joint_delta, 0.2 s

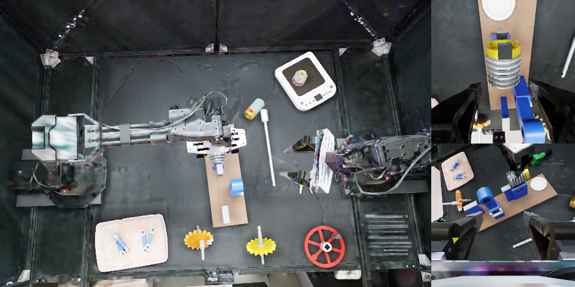R joints 14 -39 42 -20 43 -132, -24 -158 261, 5 73 -68, 93 -29 -24, 55. L joints 5 19 -12 -1 81 -89, 34 13 168, -1 -2 -100, 9 -100 2, 54. Camera -158 24 1053, 23 -1 -97, -4 -100 0

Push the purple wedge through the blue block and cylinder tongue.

R498502500505502499498 L500500500500500500502
